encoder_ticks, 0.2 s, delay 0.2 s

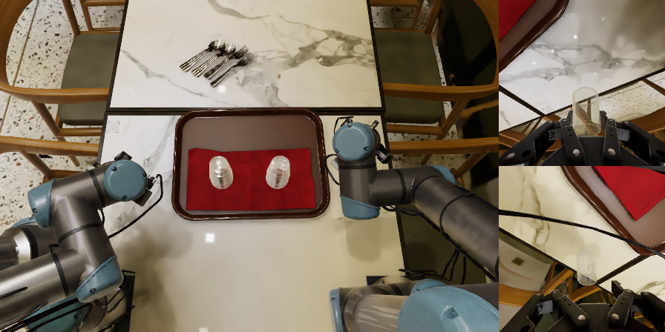R joints 95 -91 142 -163 -117 47, 423 -333 108, 39 -42 -82, 73 68 0, 88. L joints 29 -119 144 -96 -60 -125, 313 368 117, 29 50 -82, -86 51 0, 54. Camera 25 -6 978, 35 0 -94, 0 -100 0
3131,1011,3658,189,717,2581,88,2381,698,3691,953,1364,621,54

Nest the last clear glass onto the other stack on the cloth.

3133,1012,3659,189,717,2581,88,2368,700,3679,927,1364,683,14
